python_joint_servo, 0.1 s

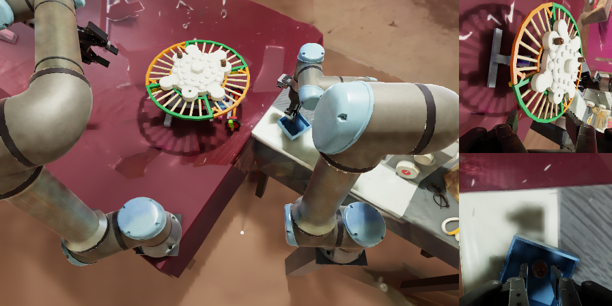R joints 89 -80 122 -132 -91 126, 463 -176 61, 0 -1 -100, 81 -59 1, 30. L joints 112 -81 84 -72 -131 206, 460 439 351, 0 -71 -71, 7 -71 70, 60. Camera -198 44 975, 47 3 -88, 3 -100 -1
right.servo_j([1.558, -1.402, 2.131, -2.303, -1.580, 2.198])
right.gripper.move(0.030)
left.servo_j([1.954, -1.416, 1.457, -1.264, -2.282, 3.596])
left.gripper.move(0.060)

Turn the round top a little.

right.servo_j([1.558, -1.433, 2.110, -2.254, -1.580, 2.198])
right.gripper.move(0.029)
left.gripper.move(0.061)
